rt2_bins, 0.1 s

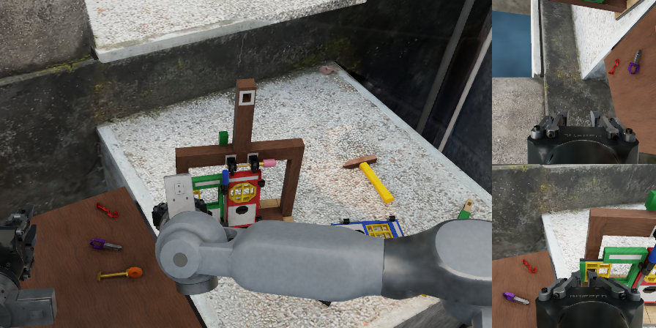R 665 38 127, 81 9 -59, 14 -99 5, 12. L 578 270 185, 94 0 -34, -34 0 -94, 36. Camera 2 3 869, 71 -10 -69, -7 -100 7

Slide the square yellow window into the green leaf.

0 129 127 128 128 128 128 255 128 128 128 128 128 128 165
